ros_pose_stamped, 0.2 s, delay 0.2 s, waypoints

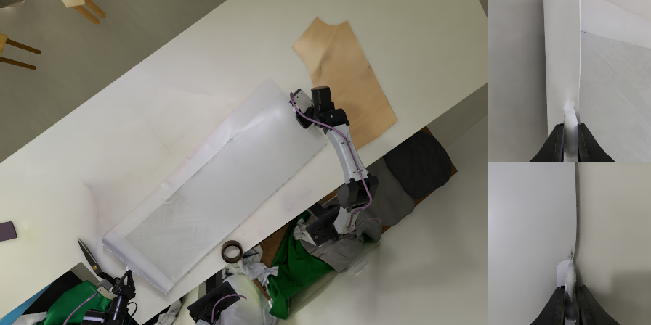R 483 -443 19, 21 14 -97, 15 -98 -11, 9. L 341 470 83, 48 -43 -77, 13 -83 55, 9. Camera 651 -161 1159, -18 1 -98, -55 -83 9
right_pose: {position: {x: 0.4830, y: -0.4425, z: 0.0186}, orientation: {x: -0.990, y: -0.068, z: -0.109, w: 0.065}}
right_gripper: {position: 0.0092}
left_pose: {position: {x: 0.3408, y: 0.4703, z: 0.0828}, orientation: {x: 0.930, y: 0.134, z: 0.219, w: 0.263}}
left_gripper: {position: 0.0091}

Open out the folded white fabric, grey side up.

right_pose: {position: {x: 0.4842, y: -0.4427, z: 0.0209}, orientation: {x: -0.989, y: -0.075, z: -0.112, w: 0.061}}
right_gripper: {position: 0.0000}
left_pose: {position: {x: 0.3469, y: 0.4686, z: 0.0948}, orientation: {x: 0.921, y: 0.133, z: 0.236, w: 0.278}}
left_gripper: {position: 0.0000}
